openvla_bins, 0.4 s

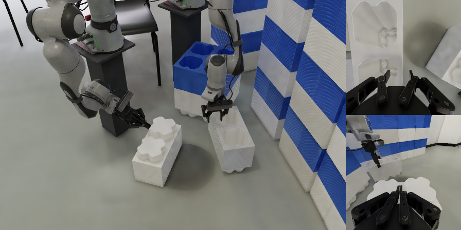R -122 53 1600, 85 53 8, -36 68 -64, 4. L 215 25 1692, 4 78 62, -99 12 -9, 63. Camera 1353, -4 -74 -67

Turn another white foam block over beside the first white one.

128 128 128 128 128 128 13 128 128 128 128 128 128 186
